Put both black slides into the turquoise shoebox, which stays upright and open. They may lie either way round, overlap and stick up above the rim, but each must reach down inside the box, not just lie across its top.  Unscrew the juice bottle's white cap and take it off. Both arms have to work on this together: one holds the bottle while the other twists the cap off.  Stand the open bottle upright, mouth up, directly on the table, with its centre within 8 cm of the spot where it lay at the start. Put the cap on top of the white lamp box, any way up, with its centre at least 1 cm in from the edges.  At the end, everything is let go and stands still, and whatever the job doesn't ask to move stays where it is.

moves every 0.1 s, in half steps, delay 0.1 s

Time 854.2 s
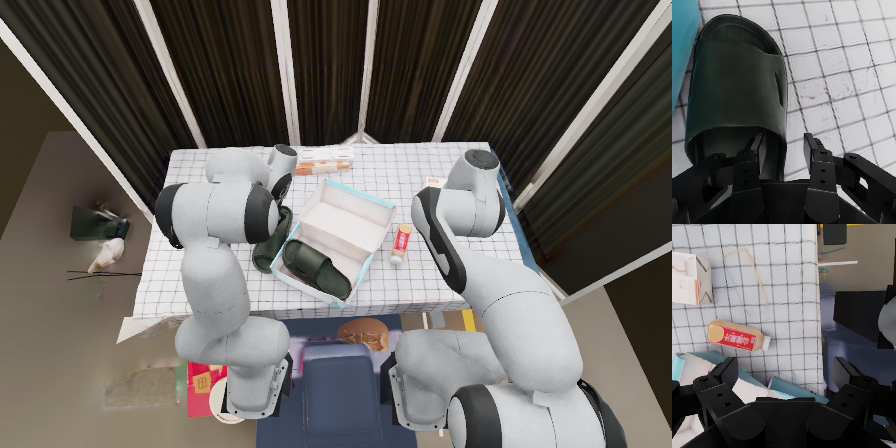C560 R572719366498600498494498400085e564635248 L436779406468591474407474525036e445639335

L494516498
L496512498
L494516498
L494516498
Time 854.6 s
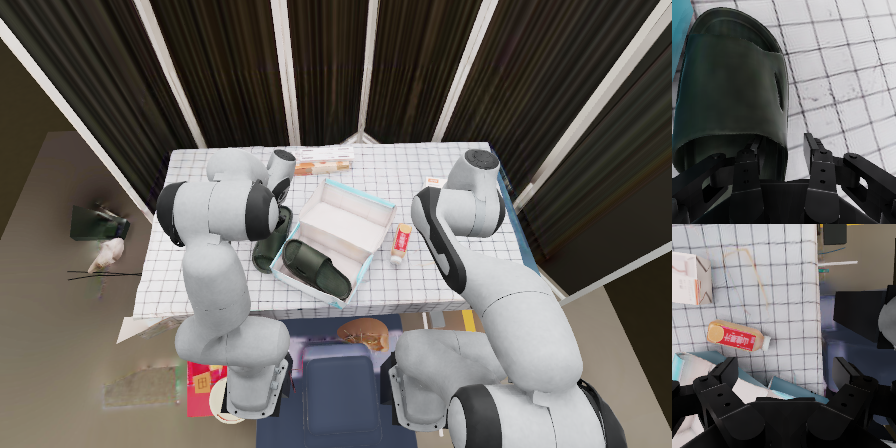C560 R572719366498600498494498400085e564635248 L435782405468591474407474525036e444640337

L494516498
L496512498
L498506500
hold
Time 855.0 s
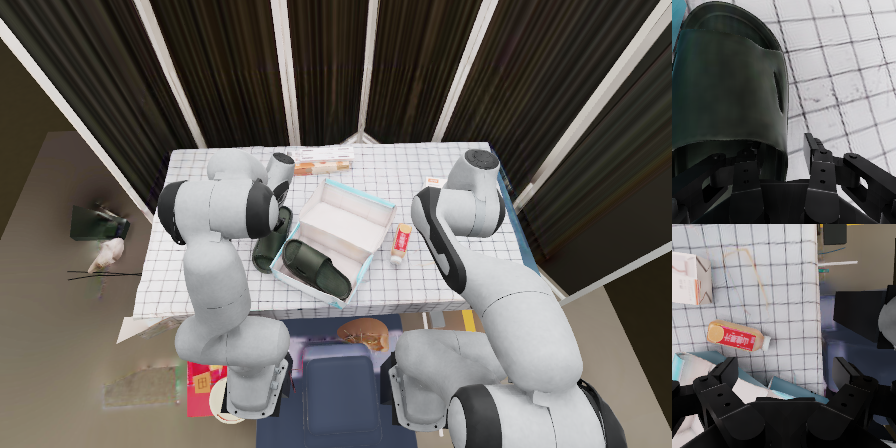C560 R572719366498600498494498400085e564635248 L434784404468591474407474525036e444641338

hold
hold
L500500500500502500464
L500500500500502500464
L500502500500500500467
